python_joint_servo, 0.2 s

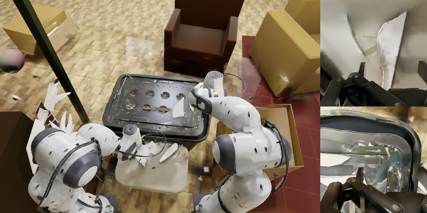R joints 31 4 -30 -128 3 132 -88, 534 -310 185, 0 0 -100, -100 9 0, 88. L joints -49 7 13 -159 -6 165 -81, 319 111 22, 0 0 -100, -76 65 0, 84. Camera -95 -40 1177, 56 0 -83, -1 -100 -1
right.servo_j([0.546, 0.074, -0.522, -2.231, 0.055, 2.307, -1.531])
right.gripper.move(0.088)
left.servo_j([-0.849, 0.115, 0.234, -2.771, -0.103, 2.888, -1.420])
left.gripper.move(0.084)

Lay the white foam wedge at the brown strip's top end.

left.servo_j([-0.826, 0.182, 0.198, -2.757, -0.169, 2.940, -1.368])
left.gripper.move(0.059)
